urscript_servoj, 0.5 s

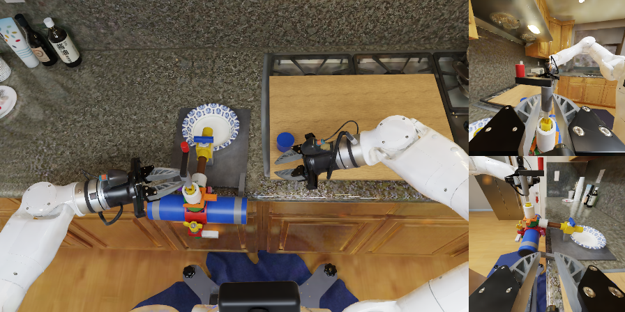R joints 60 -47 -76 -101 101 -13 56, 410 -61 203, 6 86 -50, 100 -7 1, 23. L joints 62 15 -49 -105 -99 -15 -73, 350 172 283, 20 -98 -1, -98 -20 1, 21. Camera -12 0 1031, 49 6 -87, 0 -100 -7
servoj([1.0472, -0.8205, -1.3347, -1.7679, 1.7544, -0.2314, 0.9742]) # right
rq_move(186) # right
servoj([1.0875, 0.2613, -0.8609, -1.8331, -1.7220, -0.2537, -1.2662]) # left
rq_move(191) # left

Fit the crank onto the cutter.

servoj([1.0422, 0.2419, -0.8320, -1.8312, -1.6935, -0.2310, -1.2573]) # left
rq_move(255) # left
